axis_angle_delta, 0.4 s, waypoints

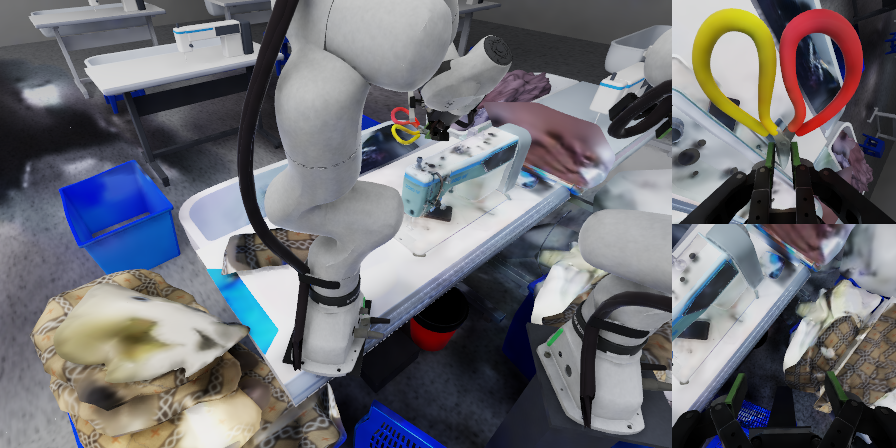R 348 -335 377, 45 0 -89, 0 -100 0, 86. L 470 99 283, 56 26 -78, 76 20 61, 17. Camera -525 168 739, 75 15 -64, 20 -98 0

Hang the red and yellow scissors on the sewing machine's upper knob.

left position: -3.7 -3.1 3.5; rotation: 0.96 -0.23 -0.13 15.4; gripper: 0.0
